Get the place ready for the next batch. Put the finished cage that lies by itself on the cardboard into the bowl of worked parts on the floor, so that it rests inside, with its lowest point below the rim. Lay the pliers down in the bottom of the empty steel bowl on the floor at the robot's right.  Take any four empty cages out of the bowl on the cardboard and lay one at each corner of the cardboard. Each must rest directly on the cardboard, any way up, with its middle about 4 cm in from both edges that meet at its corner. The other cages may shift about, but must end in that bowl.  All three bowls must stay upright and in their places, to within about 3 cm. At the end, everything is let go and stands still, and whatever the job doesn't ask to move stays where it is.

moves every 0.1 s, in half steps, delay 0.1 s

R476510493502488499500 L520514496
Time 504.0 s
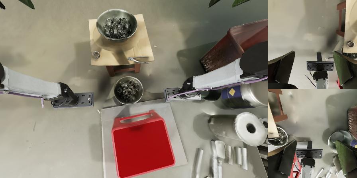C575 R580563347495587548600501507087 L403564338497588546600501506087

R450522486504474500500 L541530492501502497500
R408536472509452500463 L573552484504502495471
R380534462516438500463 L591556479512500496471
R363532460523428501478 L602556480518496495482
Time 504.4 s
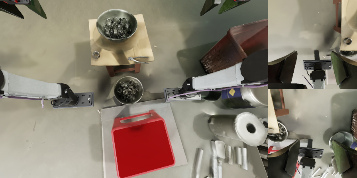C575 R568571343487589544597501526051 L414575334502591541600498500059

R357534465525424505500 L604556488521492493500
R357538470524424507500 L604562495522488490500
R354540473524424510500 L603564497521486489500
R352540472523424513500 L600562501523484488500
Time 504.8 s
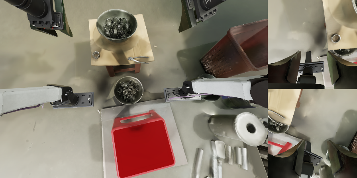C575 R546580335470586540578499562050 L434588328507590543600495495059

R348536470524422515500 L599558504524484485500
R348534470523422517500 L582542509524484485500
R345534469524422519500 L566528513523484483500
R345536469522422520500 L538506521520482487500
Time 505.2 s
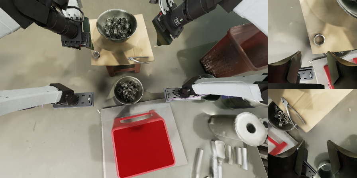C575 R524589328452583530548496588050 L448600325511588547599491494059

R345542469518422520500 L518492520518484491500
R364534475515434519500 L503484519515488494500
R385522480515444519500 L498486513512492496500
R423504487511462517500 L498488508510494497500
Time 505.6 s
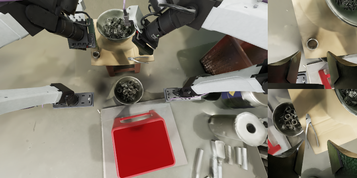C575 R504598323441579516516493598050 L451600327512586550599488498059

R453494493508476514500 L497490506508494498500
R475492495504484512500 L496492505506496499500
R483494493502488508500 L497496504
R486496491501490506500
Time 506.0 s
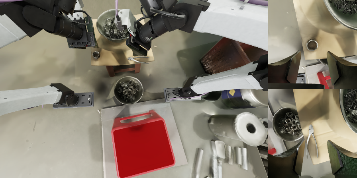C575 R500597323437577514510490599050 L451599328511584554599487500059

R489496492500492504500
R490498494500492504500
R493498495499494503500
R495500496
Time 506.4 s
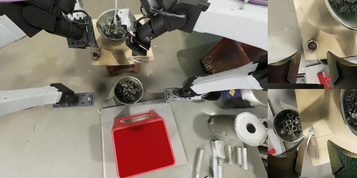C575 R499597322435575512507490599050 L451599328511584554599487500059

R498502496
hold
hold
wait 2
R493526499497502495483 L504518500495500503500
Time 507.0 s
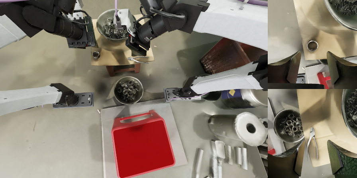C575 R498597322435575511506490599050 L451599328511584554599487500059

R487552498494502492483 L509536500489500508500
R488558499492504489490 L507546501485500510500
R496548505492506489500 L506550503482500512500
R496528509495506491500 L499544503483498511500
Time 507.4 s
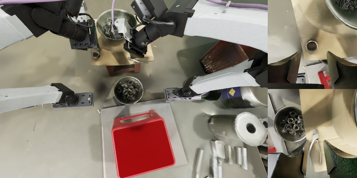C575 R497606321439579506503495600034 L452604327509587549600490500059

R498520508496508493500 L499538503487498509500
R499522507496508493500 L499536503487498509500
R499522507496508493500 L498536501487498509500
R502522508495508491500 L497538499485498510500
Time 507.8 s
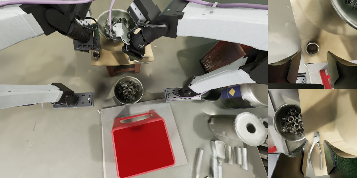C575 R496610321442581504503497600034 L452608328505590544600494500059

R504526507495508491500 L497538499485498510500
R505524504495508491500 L496536497485498510500
R505522504495508491500 L496534497487498509500
R505514504496508493500 L496526497490498507500
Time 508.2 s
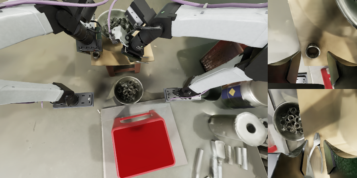C575 R496614321445583502503499600034 L452612328502592539600498500059

R506510503497508495500 L496518497492498506500
R505502504500506496500 L495514496494498506500
R505500504500506496500 L495514496494498506500
R506500503500506496500 L495512496493498504500
